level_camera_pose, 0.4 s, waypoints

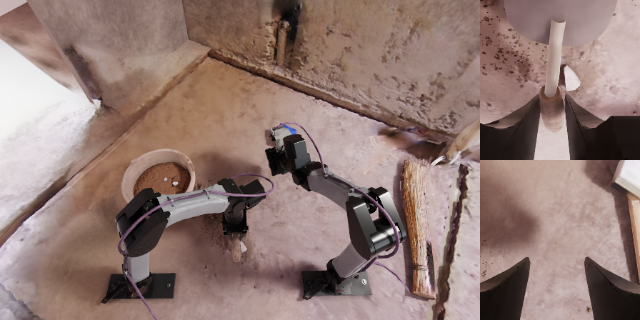R 133 855 566, -31 60 74, 91 -4 41, 57. L -20 911 304, 3 100 2, 100 -3 3, 25. Camera 965, 0 83 56, 100 1 0
R533714391469560574591496541057 L495728326503600502600497503025

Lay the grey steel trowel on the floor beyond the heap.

R532713390470559575591496540058 L489715357502598520599496511000
